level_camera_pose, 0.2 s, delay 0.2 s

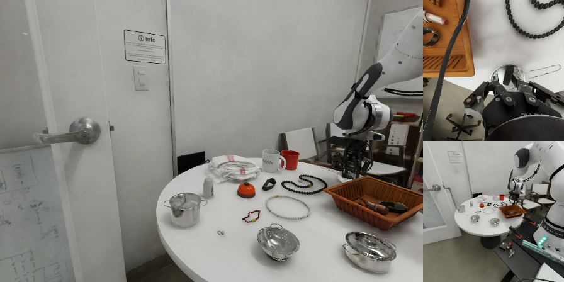R 609 371 862, -1 100 -3, -43 3 90, 38. Camera 403, 0 25 97, 100 -1 0
R652593465499600497457503590038

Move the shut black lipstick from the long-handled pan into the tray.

R652595468500600500457500590000
